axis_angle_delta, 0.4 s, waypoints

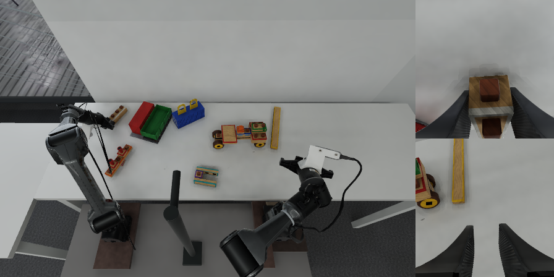R 179 -373 197, 74 -22 -63, -29 -96 0, 23. L 483 445 24, 47 -25 -85, 48 88 1, 31. Camera -175 -37 889, 54 0 -84, 0 -100 0

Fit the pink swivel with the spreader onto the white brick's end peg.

right position: 1.4 3.0 0.4; rotation: -0.34 -0.04 0.94 8.4; gripper: 2.3
left position: 0.0 -0.1 3.5; gripper: 0.0
